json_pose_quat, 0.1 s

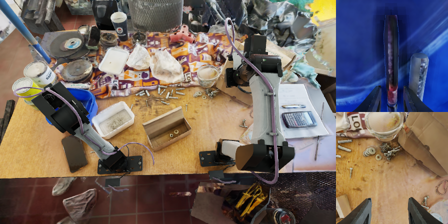R 250 -257 275, 47 0 -88, 0 -100 1, 37. L 254 445 16, 6 -2 -100, 53 -85 5, 23. Camera -179 25 874, 45 -3 -89, -7 -100 0
{"right": {"position": [0.250, -0.257, 0.275], "rotation": [0.003, 0.971, 0.001, 0.241], "gripper": 0.037}, "left": {"position": [0.254, 0.445, 0.016], "rotation": [0.019, 0.960, 0.277, 0.025], "gripper": 0.023}}

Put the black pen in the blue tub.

{"right": {"position": [0.250, -0.257, 0.276], "gripper": 0.038}, "left": {"position": [0.264, 0.466, 0.028], "rotation": [-0.014, 0.957, 0.285, 0.057], "gripper": 0.024}}
